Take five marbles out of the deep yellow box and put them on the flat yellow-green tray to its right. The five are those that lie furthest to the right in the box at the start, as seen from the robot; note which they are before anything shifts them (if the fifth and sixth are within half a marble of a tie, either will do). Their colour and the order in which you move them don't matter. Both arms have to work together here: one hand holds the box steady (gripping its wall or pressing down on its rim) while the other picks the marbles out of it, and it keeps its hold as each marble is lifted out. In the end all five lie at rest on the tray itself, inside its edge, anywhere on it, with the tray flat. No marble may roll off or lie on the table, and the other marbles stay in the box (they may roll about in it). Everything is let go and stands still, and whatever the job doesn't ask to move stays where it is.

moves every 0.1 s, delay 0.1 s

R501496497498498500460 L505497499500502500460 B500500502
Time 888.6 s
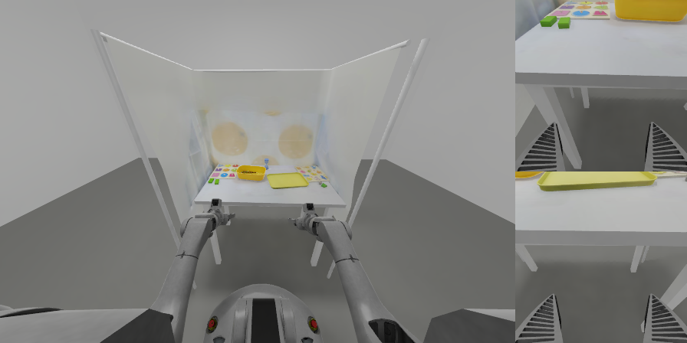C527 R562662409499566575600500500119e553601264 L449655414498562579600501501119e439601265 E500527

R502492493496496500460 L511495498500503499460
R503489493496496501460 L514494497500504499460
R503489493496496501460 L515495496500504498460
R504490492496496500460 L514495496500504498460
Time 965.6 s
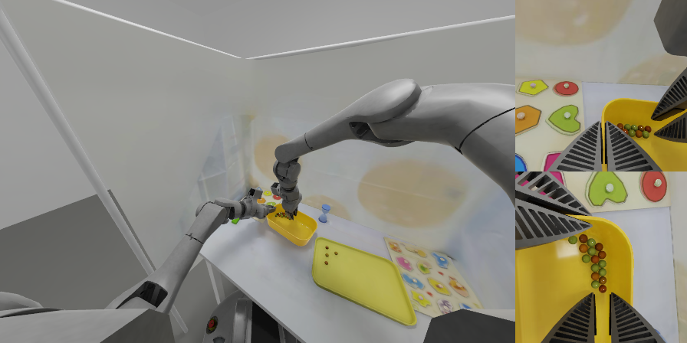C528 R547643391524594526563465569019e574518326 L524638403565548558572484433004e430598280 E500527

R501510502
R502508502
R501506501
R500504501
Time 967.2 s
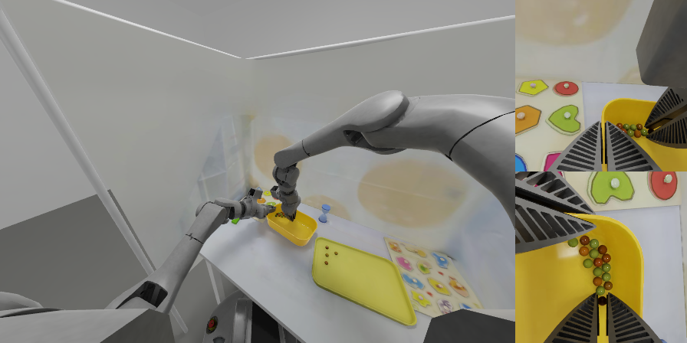C528 R547648392524594525563465569011e573522326 L524638403565548558572484433004e430598280 E500527

R499500501500500500495
R498487499500500500507
R497474497
R506469484498501500500
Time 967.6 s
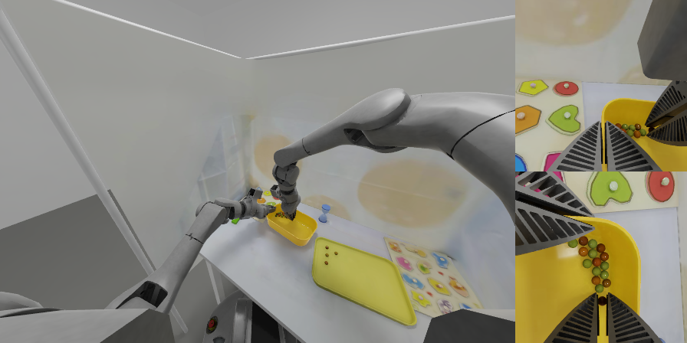C528 R546645392524594526563465570011e573519326 L524638403565548558572484433004e430598280 E500527

R516471471497502499500
R521472466496503499500e528476490
R523472466496503499500e528477489
R522473465496503499500
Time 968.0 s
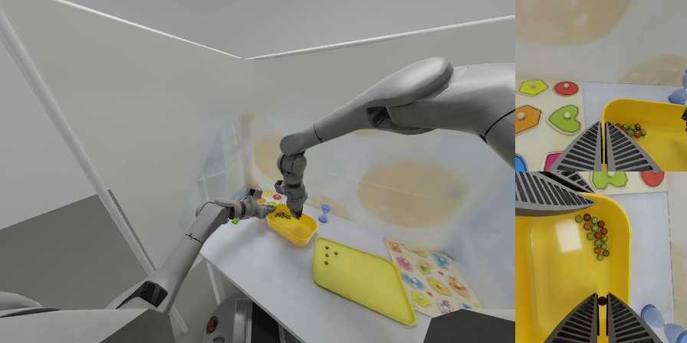C528 R553632379525595520564468569011e581508323 L524638403565548558572484433004e430598280 E500527

R521473465496503499500
R521473466496503499500
R522472466497502499500
R513482480
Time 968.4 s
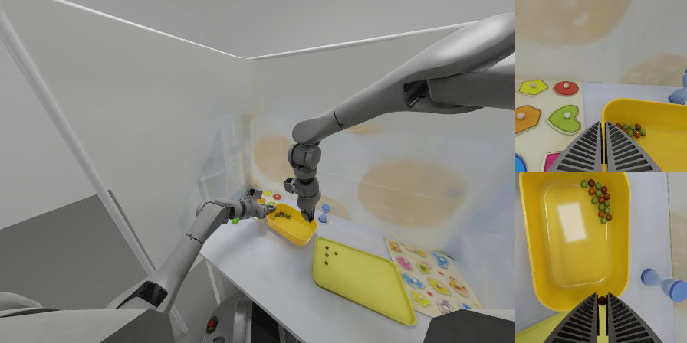C528 R561622365527595514566471569011e589500318 L524638403565548558572484433004e430598280 E500527

R504493494
R502499498
R501500498
R501500498
R501500498
hold
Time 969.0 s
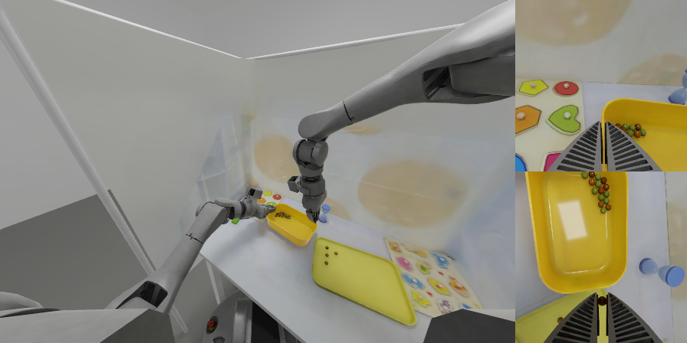C528 R562621363527595514566471569011e592497315 L524638403565548558572484433004e430598280 E500527

hold
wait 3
R503501495499501500500
R506503490
R507504488
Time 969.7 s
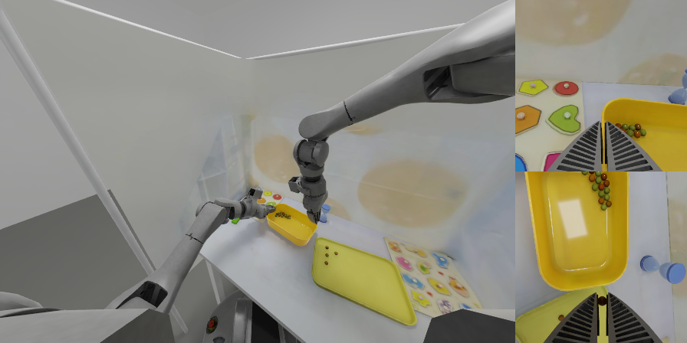C528 R564621361528595513567471569011e592497315 L524638403565548558572484433004e430598280 E500527

R505505489499501500500
R505505490
R505504490
R504504490499501501500
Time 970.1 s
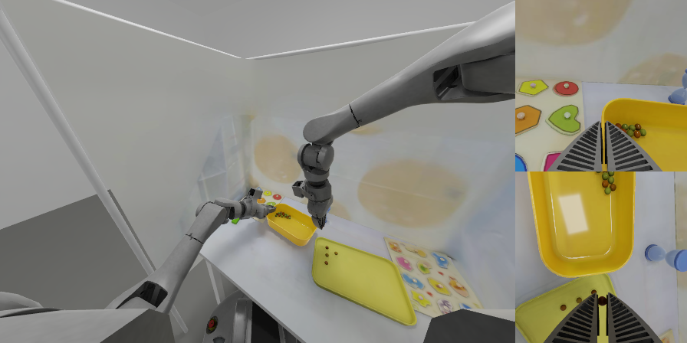C528 R567623356529595511567472569011e595496314 L524638403565548558572484433004e430598280 E500527

R504505490
R505507490
R504507490499501500500
R505507491e502499499
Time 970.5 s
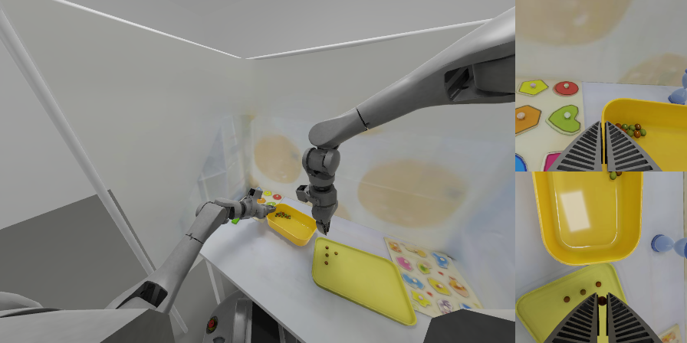C528 R570625352529595509568473569011e598497312 L524638403565548558572484433004e430598280 E500527

R505508490
R503507491500501500500
R504506493
R504508492499501501500
